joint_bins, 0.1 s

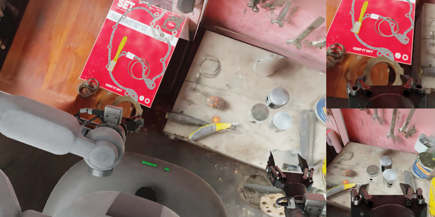R joints -8 -11 -75 135 74 -1 25, 326 -303 201, 67 18 -72, 25 -97 0, 71. L joints 7 -41 77 -126 -109 -16 -77, 306 146 97, 42 7 -90, 16 -99 0, 77. Camera 167 -20 1273, 16 6 -99, 33 -94 0

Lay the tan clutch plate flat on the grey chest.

128 128 128 128 128 128 128 190 124 131 126 120 125 129 121 95
